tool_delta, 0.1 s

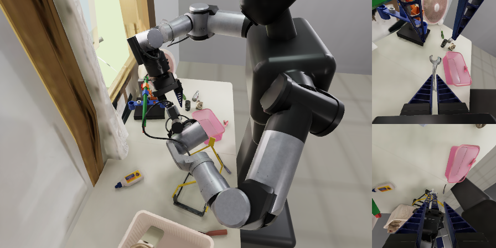R -36 592 679, 33 92 -21, 87 -20 45, 46. L -6 673 638, -7 59 81, 90 -32 30, 11. Camera 828, 1 71 70, 100 -1 0

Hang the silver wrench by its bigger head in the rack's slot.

R502500501500500500501 L501501499500500500489
